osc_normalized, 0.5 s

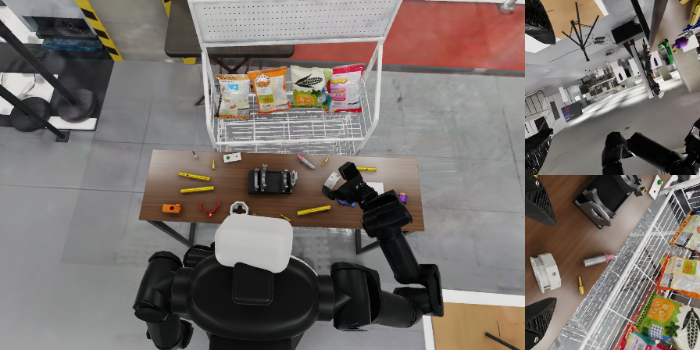R 431 -265 175, 57 33 -75, 62 -78 13, 89. L 101 -74 64, -15 -99 5, -39 10 92, 99. Camera 4 -26 1327, 35 2 -94, 5 -100 -1

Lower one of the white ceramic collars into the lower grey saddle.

[0.099, -0.109, -0.199, -0.273, 0.412, 0.225, -0.82, 0.000, 0.000, 0.000, 0.000, 0.000, 0.000, -1.00]
